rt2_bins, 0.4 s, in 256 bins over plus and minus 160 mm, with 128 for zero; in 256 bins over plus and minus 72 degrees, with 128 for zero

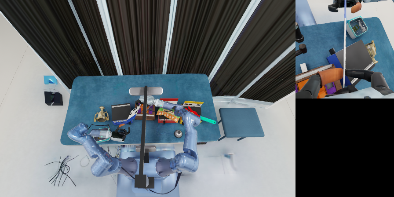R 430 59 265, -33 62 -71, 38 78 50, 0, tips 5 105 99, -7 110 128, -13 79 74, -29 84 66, -47 88 59. L 288 152 226, 80 -55 23, -39 -77 -51, 35, tips -1 99 117, 14 132 135, 23 76 91, 36 81 75, 55 88 71. Camera -86 -26 1383, 46 1 -89, -1 -100 -2

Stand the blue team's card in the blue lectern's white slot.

0 128 128 128 128 128 128 255 128 128 128 128 128 128 128 128 128 128 128 128 128 128 128 140 123 130 130 128 127 177 128 128 128 128 128 128 128 128 128 128 128 128 128 128 128
